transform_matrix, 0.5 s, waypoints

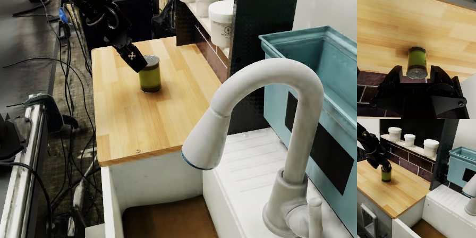R 274 61 220, 49 11 -86, -23 97 -1, 48. Camera 247 -466 484, 15 77 -62, 97 -23 -5
matrix: -0.840 -0.229 0.492 0.274 -0.204 0.973 0.106 0.061 -0.503 -0.012 -0.864 0.220; gripper: 0.048

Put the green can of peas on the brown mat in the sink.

matrix: -0.839 -0.228 0.493 0.272 -0.199 0.974 0.111 0.064 -0.506 -0.005 -0.863 0.215
